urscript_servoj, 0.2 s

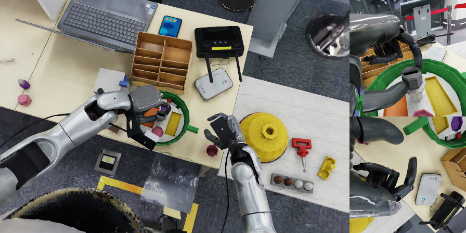R joints -15 -11 25 -74 16 2 3, 414 -132 110, -1 82 -57, 100 1 0, 29, tips 66 128 79, 21 157 113, 8 114 53, -11 115 52, -33 111 53. L joints -36 8 -46 -66 -60 -10 -19, 401 31 125, -1 -40 -92, -53 78 -34, 32, tips 46 -112 93, 14 -147 117, -6 -101 57, -21 -103 55, -45 -99 55. Camera 157 -85 1002, 28 7 -96, 26 -97 0
servoj([-0.2604, -0.1944, 0.4304, -1.2830, 0.2760, 0.0267, 0.0519]) # right
rq_move(173) # right
set_thumb([0.066, 0.128, 0.079]) # right
set_index([0.021, 0.157, 0.113]) # right
set_middle([0.008, 0.114, 0.053]) # right
set_ring([-0.011, 0.115, 0.052]) # right
set_little([-0.033, 0.111, 0.053]) # right
servoj([-0.6236, 0.1344, -0.8034, -1.1578, -1.0443, -0.1784, -0.3328]) # left
rq_move(157) # left
set_thumb([0.046, -0.112, 0.093]) # left
set_index([0.014, -0.147, 0.117]) # left
set_middle([-0.006, -0.101, 0.057]) # left
set_ring([-0.021, -0.103, 0.055]) # left
set_little([-0.045, -0.099, 0.055]) # left

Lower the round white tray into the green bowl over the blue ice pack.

rq_move(161) # right
servoj([-0.6634, 0.1395, -0.8309, -1.1135, -1.0342, -0.1429, -0.4641]) # left
rq_move(255) # left
set_thumb([0.046, -0.112, 0.094]) # left
set_index([0.014, -0.146, 0.117]) # left
